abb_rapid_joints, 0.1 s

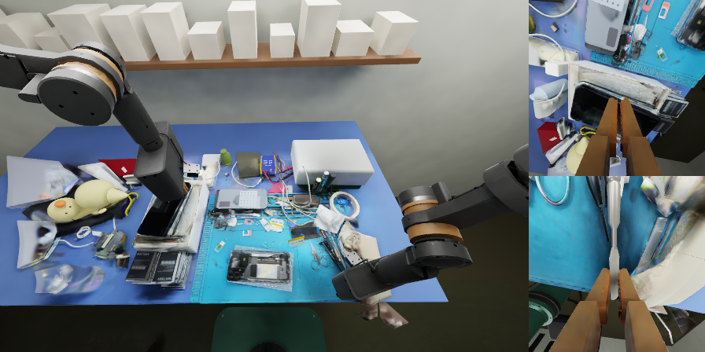R joints 58 101 108 119 -60 11 63, 288 -211 24, 1 0 -100, 27 -96 0, 6. L joints -65 74 28 -108 -127 68 1, 474 207 168, 0 0 -100, -97 -26 -1, 2. Base. Camera 231 -2 538, 60 2 -80, 0 -100 -2
T_ROB_R: MoveAbsJ [58.3,100.5,108.4,119.5,-59.9,10.6,63.0], vmax, fine, tool0;
T_ROB_R: g_MoveTo 5.9;
T_ROB_L: MoveAbsJ [-65.2,73.9,28.3,-107.7,-126.7,68.3,1.1], vmax, fine, tool0;
T_ROB_L: g_MoveTo 1.9;
Set_base [0.0,0.0,0.0];

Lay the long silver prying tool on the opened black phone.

T_ROB_R: MoveAbsJ [58.9,99.4,109.8,119.9,-60.8,12.1,61.3], vmax, fine, tool0;
T_ROB_R: g_MoveTo 1.7;
T_ROB_L: g_MoveTo 1.8;
Set_base [-0.1,0.0,0.0];
